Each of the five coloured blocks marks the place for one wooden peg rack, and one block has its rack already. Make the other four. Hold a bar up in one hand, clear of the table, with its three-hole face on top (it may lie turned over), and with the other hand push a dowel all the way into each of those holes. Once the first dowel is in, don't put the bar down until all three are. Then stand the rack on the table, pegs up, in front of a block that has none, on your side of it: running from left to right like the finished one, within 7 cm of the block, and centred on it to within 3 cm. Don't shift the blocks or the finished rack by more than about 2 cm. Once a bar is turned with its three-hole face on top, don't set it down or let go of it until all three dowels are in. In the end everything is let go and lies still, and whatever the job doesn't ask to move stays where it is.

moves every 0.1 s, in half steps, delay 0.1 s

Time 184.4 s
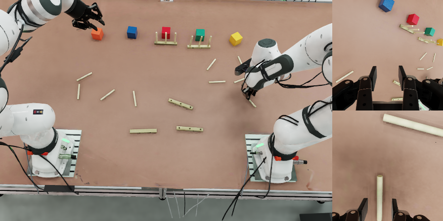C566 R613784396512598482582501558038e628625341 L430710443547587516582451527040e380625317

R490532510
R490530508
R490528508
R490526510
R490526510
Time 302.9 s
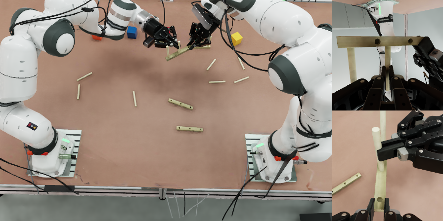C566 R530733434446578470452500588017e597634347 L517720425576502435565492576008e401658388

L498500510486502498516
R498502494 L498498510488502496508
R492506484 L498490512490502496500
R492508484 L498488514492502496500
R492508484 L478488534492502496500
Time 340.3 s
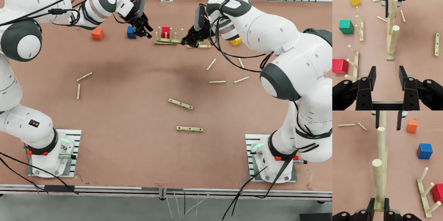C566 R522743449429570508511500599017e592636345 L484735455563577491490496401043e388635367

L488480490510502502500
L488480490510502502500
L488480490508502502500
L488482490508502502500
L490488492
L490494496
L492498498
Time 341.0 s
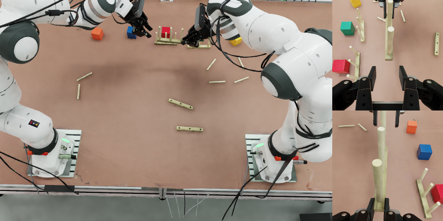C566 R522742449428569508511500599017e592636345 L484733454562578493490499401043e388634365

L494498500
L494498500
L496496500
L496496500
L496496500
L496496500
L496496500
L496496500
L496498500
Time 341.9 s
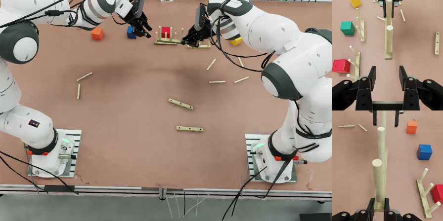C566 R522742449428569508511500599017e592636345 L483733454562578493489500401043e388633364

L496500500
hold
hold
hold
hold
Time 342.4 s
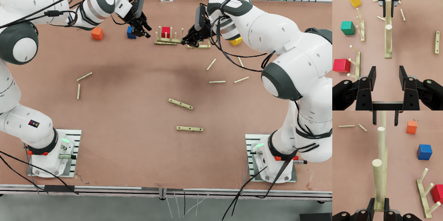C566 R522742449428569508511500599017e592636345 L483733454562578494489501401043e388633364

hold
L518514500
L532524498
L542534498
L536532500
L536532504
L534528508
L534524510
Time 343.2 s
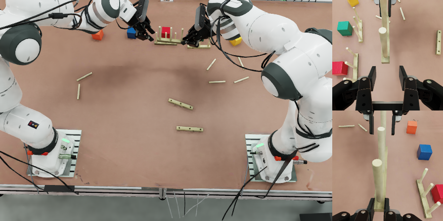C566 R522742449428569508511500599017e592636345 L487736452561579494488502401043e390634364

L536520512
L538518512496498496500
L538518514496498496500
L538518514496498496500
L538516514496498496500
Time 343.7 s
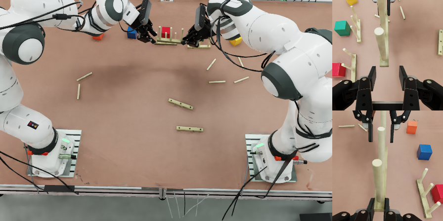C566 R522742449428569508511500599017e592636345 L489740451561579494488502401043e391635366

L532512516496498496500
L528508516496498496500
L524506516496496496500
L522504514496496496500
L522504514496496496500
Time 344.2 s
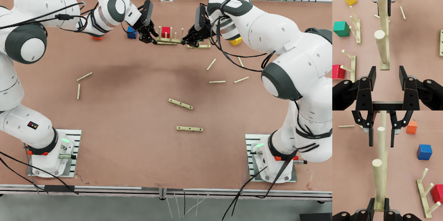C566 R522742449428569508511500599017e592636345 L491741451561579494488502401043e392636367

L522504512496498496500
L522504512494498496500
L522504512494498496500
L522504512494498496500
L522504512494498496500
L522504512494498496500
L518504510494498496500
L512504508496498496500
L506502504
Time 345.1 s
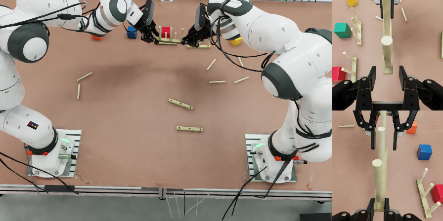C566 R522742449428569508511500599017e592636345 L493742452561579494488502401043e393637369

hold
L498494500
L498492500
L498492500
L498494500
L498494500
L496494498
L498494498
L496494498
L496494498
L496494500
L496494500
L496494498
L496494498
L496494498
L496494498
L496494498
L496494498
L498496498
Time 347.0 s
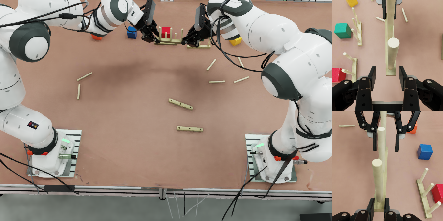C566 R522743449428569508510500599017e592636345 L494742453562578494488501401043e393638370

L498496496
L500496496
L500498494
L500498494
L500498494498498500460
L500498496498498500460
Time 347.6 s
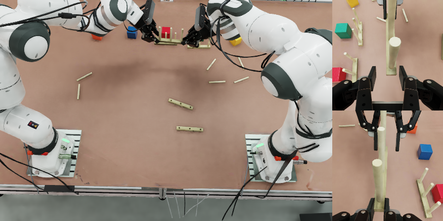C566 R522743449428569508510500599017e592636345 L494742453562578494489501401042e393638370

L500498496498498500460
L500498496498500500472
R496500498 L498498500500498500483
R496500498 L498498500500498500483
R496500498 L498498500500498500483
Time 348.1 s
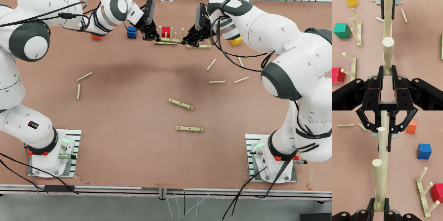C566 R523743450428569508511500599017e592636345 L494742453562578493489500401017e393638370

R496500498
R496500498
R496500498
R496500498
R496500496
R496500496
R496500496
R496500498
R496500498
R496500498
R496500498
R496500498
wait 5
R500500498498500500523
R500500498498500500523
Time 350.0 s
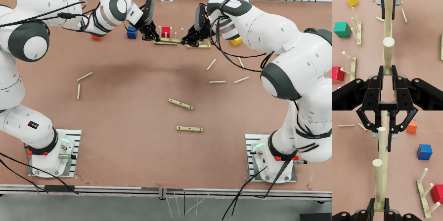C566 R522743450428569508510499599017e592636345 L493742453562578493489500401017e393638370

R500500498498500500523
R504500502500502500514
R510498508 L500502496
R514496510 L498502496
R532478508 L498504496
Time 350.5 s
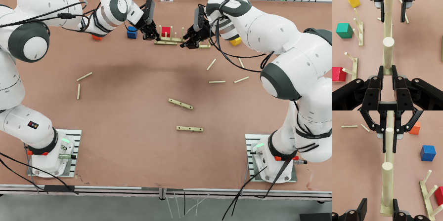C566 R521743448428569506509500600040e593636345 L494741453562578495491501400017e393638369

R552458507 L498504496
R572454499500502494500 L498502496
R584452487500502492500 L498502496
R588480469498500486500 L498502496
R590512453498498480500 L498502496
R579532449498498480500 L498502496
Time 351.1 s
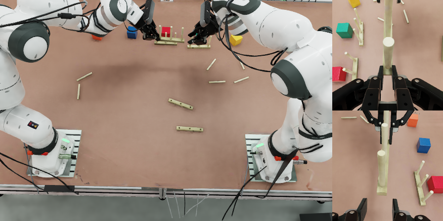C566 R532738449434575506508499600040e599632343 L494741453562578495491501400017e393638369

R575546449498496476500 L472512508
R574554451498496472500 L446522517
R572552457500496472500 L428528525500500500490
R574554459500496472500 L414534529
R574556457500496472500 L410536527
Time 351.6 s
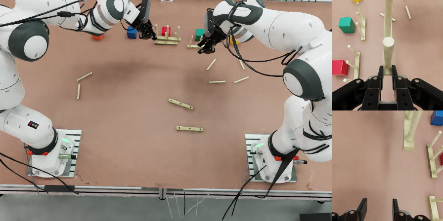C566 R544747441450586503503499600040e604630341 L488743457562579495492500400017e392638370

R574554459500496472500 L414534523500502498490
R576556461502496470500 L416532523
R578560463502494468500e496500484 L416532525500500498490
R578560467504496468500e482504482 L420532523
R582562469504496466500 L420534525
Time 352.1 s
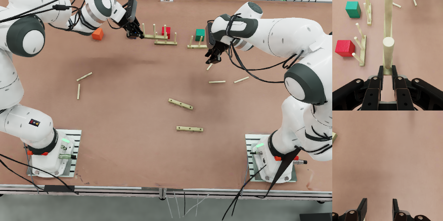C566 R555757433466594499498500600040e603629338 L472749463561579497495500400017e388638372

R586564471504494464500 L418536525500502496490
R584560473506494462500 L422536525
R586562473506494460500 L422540527500500496490
R586562471506494460500 L422542529
R582562473506494460500 L428542527
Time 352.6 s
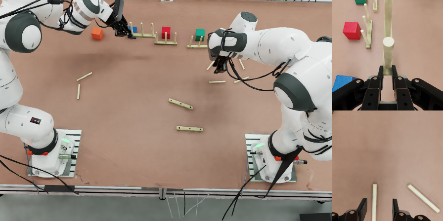C566 R567768425485599497493502600040e596632334 L456753469561579498497500400017e384639375

R564544485506496470500 L430548529500502496490
R544524496508498480500 L432554535
R528510506506500490500 L450546530
R520502508506500496500 L458554536500502496490
R514500506 L464562542
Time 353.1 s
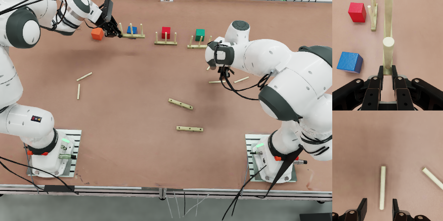C566 R575775422499600498491502600040e588636331 L442760473561579499499500400017e380641379

R514498506 L476576546500504494490
R514498506 L484588548502504494490
R514498504 L494596550502504494490
R514498504 L502592548502504494490
R514498504 L506576544
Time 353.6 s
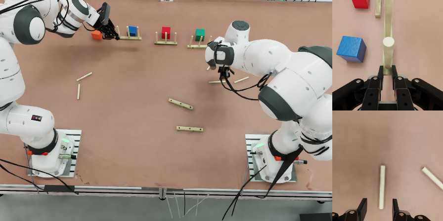C566 R575775422500600498491502600040e588636330 L437772479561579498499499400017e379648387

R514500504 L506566538
R514498504 L504556532504502496490
R512500502 L504548528504502496490
R510500500 L504536522504502496490
R508498500 L504532518504502496490
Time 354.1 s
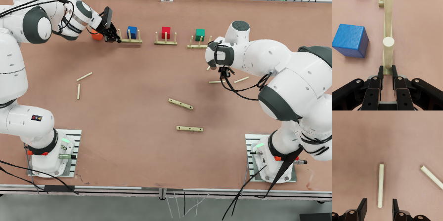C566 R575775423500600499491501600040e588636330 L437782482561579497498498400017e380655393

R508498500 L502530516506502496490
R508498500 L502532514506502496490
R508498500 L502530512506502496490
R508498500 L504528512
R506500498 L504526512
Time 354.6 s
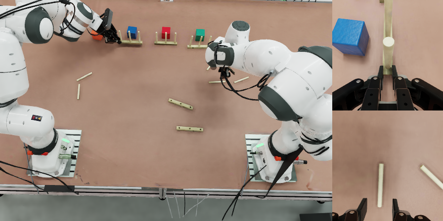C566 R576775423501600500491500600040e588636330 L437785483561579498498498400017e380658395

R504498496 L506526512
R498498496 L506526512
R496498496 L506524512
R494498496 L506520512
R494498496 L506516512
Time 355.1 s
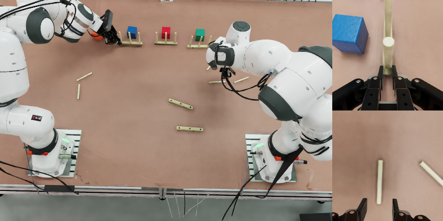C566 R577775423501600500491500600040e588636330 L437787483561579498498499400017e380659396

R494498496 L506514512
R494498496 L506514510
R494498496 L504514508
R496498496 L502510506
R496498496 L500506506
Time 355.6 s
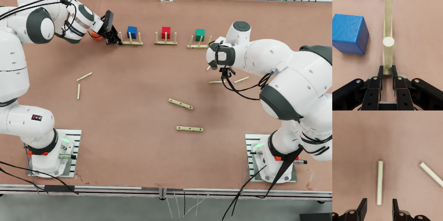C566 R577775423500600500491500600040e589636331 L438789484562579499498500400017e380660396

L500502506
L500502504
hold
hold
hold
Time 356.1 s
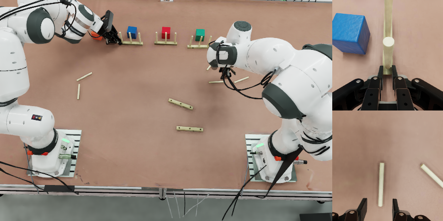C566 R576774422499600500491500600040e590635331 L438789484562578499498500400017e380660397

hold
hold
R504500502
R504500502
hold
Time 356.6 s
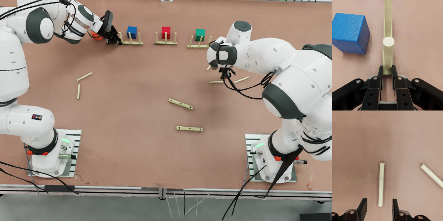C566 R576774422499600500491500600040e590635331 L438789485563578499497501400017e379661397

hold
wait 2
R494524498500502498500 L500500500500500502519
R486546496 L500498500500500502519
R482562496 L500498500498500502519
R482570498500506500500 L500496498498500500512
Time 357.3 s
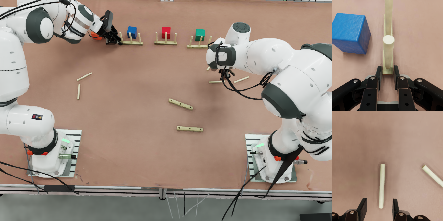C566 R575777422500600500491500600040e589636332 L438789485563578499498501400029e379661397

R490564504 L500496498
R498558510 L498496498
R500548516 L484476498
R500540516 L470458498
R498532516 L462434488
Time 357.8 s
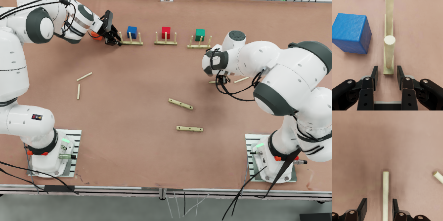C566 R574785420500600500494500600040e585639336 L437789486563578500498501400035e379660397

R496528514 L456410476
R496524514 L460394458
R496522512 L465394442496502504500
R498522512 L469404432494502506500
R498520512 L475432436492502506500
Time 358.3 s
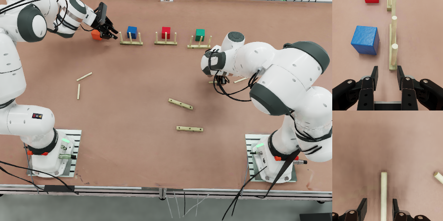C566 R574787420500600500494500600040e583640337 L433776487565576502499504400035e376654393

R498520512 L477444438490502506500
R498520512 L477454444490502506500
R498520510 L476458450490500506500
R498520510 L476460452490500506500
R498520510 L476464454492500506500
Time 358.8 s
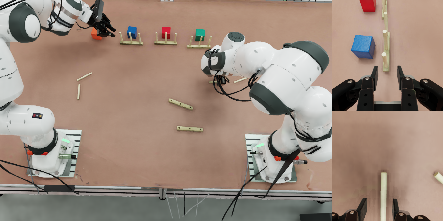C566 R574787420500600500494500600040e583640337 L431767483565576502498504400035e375647386

R498520510 L476466454492500506500
R498520510 L478468456490500506500
R500518510 L478468456490502506500
R502514508 L480468456490502506500
R500508504 L480474460492502508500
